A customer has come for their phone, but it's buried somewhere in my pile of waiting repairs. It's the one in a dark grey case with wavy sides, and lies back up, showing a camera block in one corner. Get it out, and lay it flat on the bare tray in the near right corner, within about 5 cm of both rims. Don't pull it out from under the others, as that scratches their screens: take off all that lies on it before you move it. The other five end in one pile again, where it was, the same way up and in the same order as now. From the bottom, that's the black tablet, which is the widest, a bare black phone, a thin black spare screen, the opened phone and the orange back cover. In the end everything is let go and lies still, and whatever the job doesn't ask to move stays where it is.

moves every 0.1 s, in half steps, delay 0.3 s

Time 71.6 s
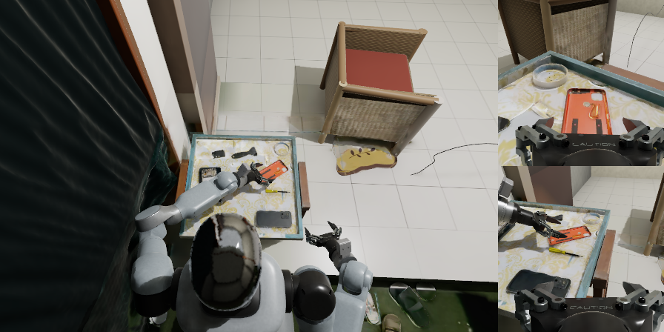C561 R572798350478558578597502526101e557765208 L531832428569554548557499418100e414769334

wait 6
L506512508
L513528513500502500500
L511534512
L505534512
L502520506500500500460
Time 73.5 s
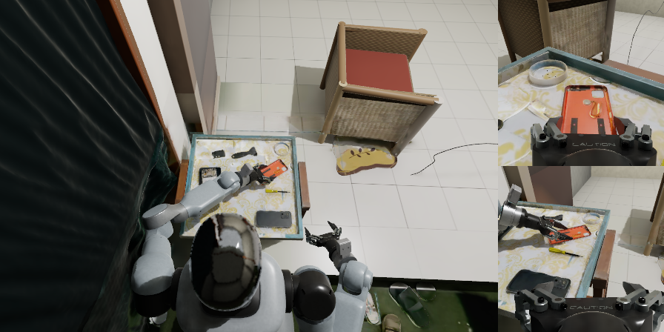C561 R572798350478558578597502526101e557765208 L534837431570554547556500417076e420769335

L502440504
L504436504
L506444500
L504468500
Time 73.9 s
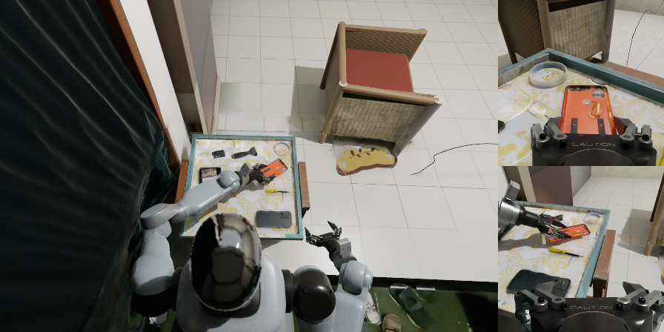C561 R572798350478558578597502526101e557765208 L533834431569555547556500417076e418768336

L504484502
hold
hold
hold
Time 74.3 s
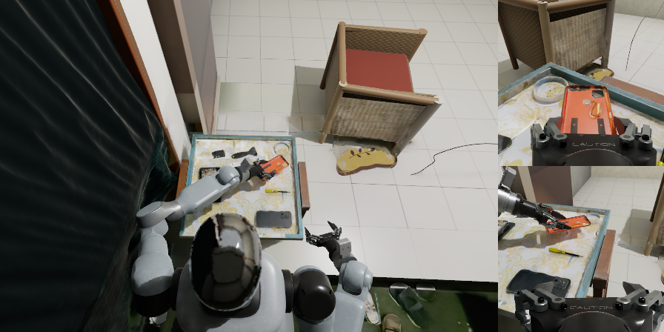C561 R572798350478558578597502526101e557765208 L534825431570554547556500417076e415767336

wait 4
L478500495500490500490
L456500492500480500490
L443502481498476500490
L441496479500474500490
L455494482500480498490
L455496480500480498490
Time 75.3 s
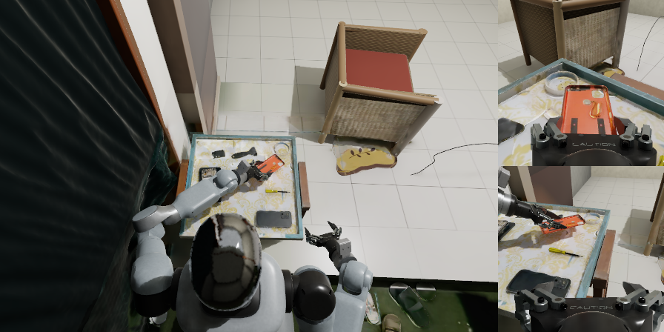C561 R572798350478558578597502526101e557765208 L527826431564554554565500424076e411769332

L439494485500472500490
L451500482500478500490
L455494484500480498490e477506471
L439496485500474498490e475506467
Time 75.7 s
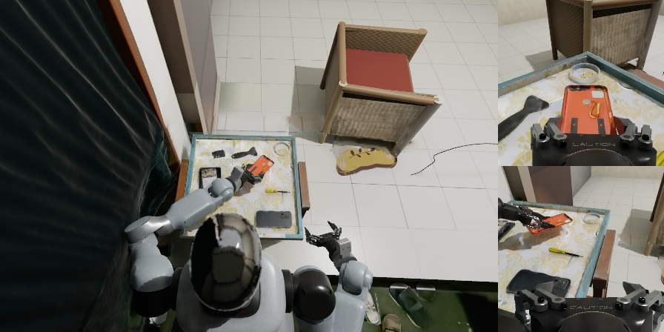C561 R572798350478558578597502526101e557765208 L515825428553554565578500437075e405773323

L451498484502478500490
L455498480500478498490
L441496485500474498490
L449500486500480500490
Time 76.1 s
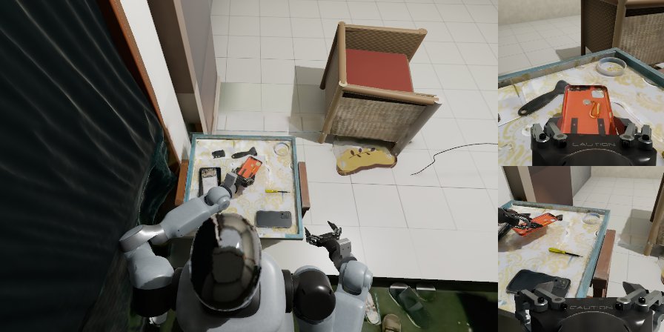C561 R572798350478558578597502526101e557765208 L504825426541554573587500451075e401775316

L451498484500478500490
L439496485500472498490
L453500484500478498490
L449498486502478500490
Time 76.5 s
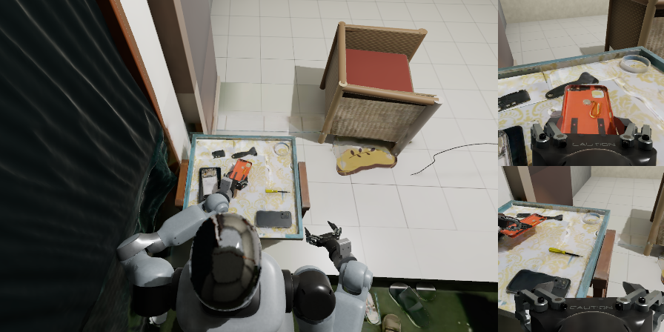C561 R572798350478558578597502526101e557765208 L491825422527554579595500468075e399778308

L437498485500472500490
L451500486500478500490
L453496488502478498490
L439498483500474498490
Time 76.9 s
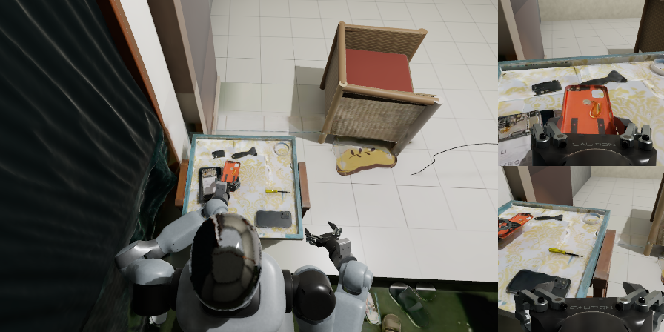C561 R572798350478558578597502526101e557765208 L479825419511554583599500487075e398780302

L451500486500480500490
L458498490500480500490
L455502488500480500490
L464502490500482498490
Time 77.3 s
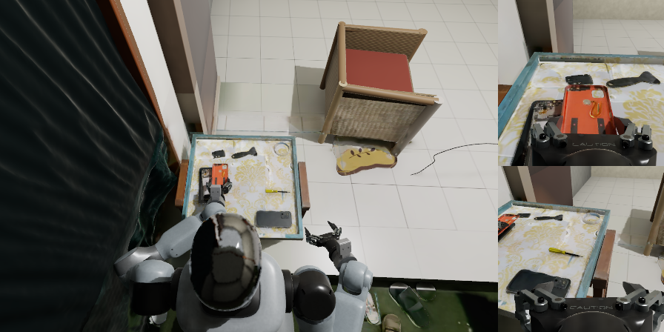C561 R572798350478558578597502526101e557765208 L467825416497554584600500504075e399782297

L470502491500486500490
L486500495500492500490
L492508496e509510486
L494514498502496498490e511510485
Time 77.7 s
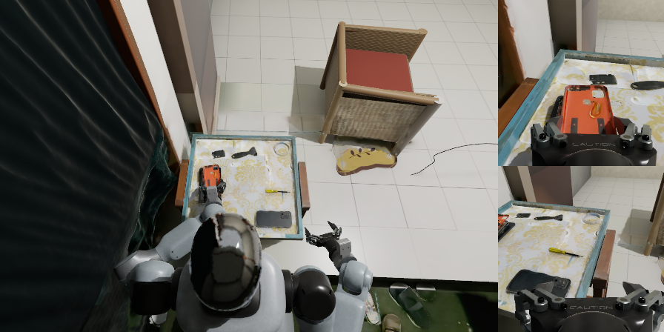C561 R572798350478558578597502526101e557765208 L458825414485554583598500518075e400784294

L492520496
L492516498
L494516498500498502490
L492518498
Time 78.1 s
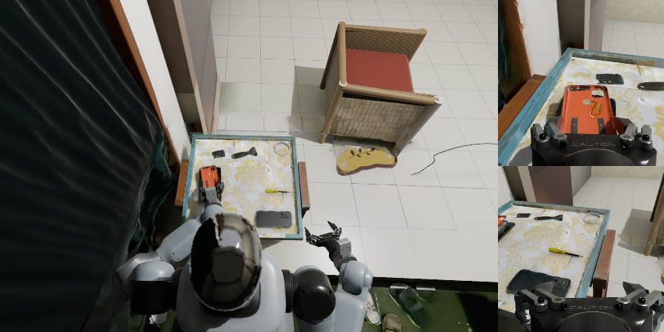C561 R572798350478558578597502526101e557765208 L456826413483554582598499521075e401785292

L496516496
L498510498498498500526
L498506500500498500526
L500504500500500500523
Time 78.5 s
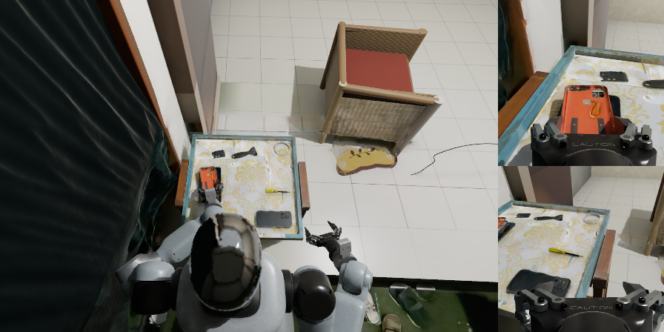C561 R572798350478558578597502526101e557765208 L455829413481554582597499523075e401785292

L500504500500500502509
hold
hold
hold
